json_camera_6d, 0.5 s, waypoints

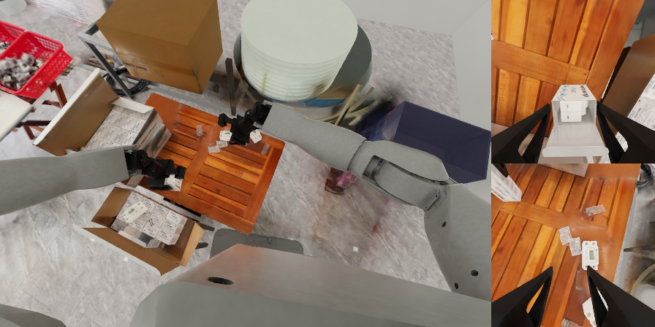R -58 -112 837, -55 26 79, 9 -92 37, 55. L -300 65 799, 21 37 91, -7 93 -36, 71. Base. Head 9 69. Camera 873, 0 -36 -93
{"right": {"position": [-0.058, -0.112, 0.837], "rotation": [-0.829, -0.276, -0.487, 0.091, -0.925, 0.370], "gripper": 0.055}, "left": {"position": [-0.300, 0.065, 0.799], "rotation": [0.975, -0.010, -0.222, -0.072, 0.930, -0.361], "gripper": 0.071}, "base": [0.000, 0.000, 0.000], "head": [0.155, 1.206]}

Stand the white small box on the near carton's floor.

{"right": {"position": [-0.042, -0.152, 0.867], "rotation": [-0.904, -0.232, -0.358, 0.101, -0.932, 0.349], "gripper": 0.055}, "left": {"position": [-0.299, 0.067, 0.802], "rotation": [0.974, -0.010, -0.228, -0.074, 0.929, -0.361], "gripper": 0.048}, "base": [0.000, 0.000, 0.000], "head": [0.155, 1.209]}
